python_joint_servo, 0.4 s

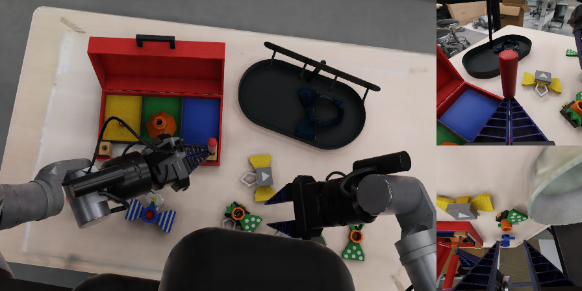R joints -12 -34 26 -90 -75 72 -1, 218 -89 89, -14 60 -79, -97 -23 -1, 41. L joints -34 44 -87 -70 47 -31 90, 334 56 83, 47 -80 -37, -86 -51 2, 4. Camera 137 10 1222, 18 2 -98, 14 -99 0
right.servo_j([-0.211, -0.599, 0.458, -1.562, -1.301, 1.249, -0.011])
right.gripper.move(0.041)
left.servo_j([-0.600, 0.768, -1.517, -1.227, 0.825, -0.542, 1.566])
left.gripper.move(0.004)

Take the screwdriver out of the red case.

right.gripper.move(0.042)
left.servo_j([-0.608, 0.736, -1.538, -1.163, 0.811, -0.573, 1.539])
left.gripper.move(0.000)
